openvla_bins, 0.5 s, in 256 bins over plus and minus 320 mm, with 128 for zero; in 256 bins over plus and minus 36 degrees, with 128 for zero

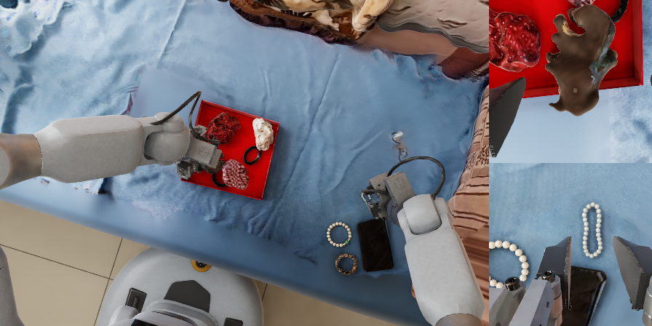R 346 97 1187, -5 -4 100, 91 -42 3, 32. L -119 -20 1169, 13 11 99, -34 94 -6, 91. Camera 1315, 0 -6 -100

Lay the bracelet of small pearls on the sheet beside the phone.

125 125 123 128 128 128 85 124 126 121 129 128 128 237
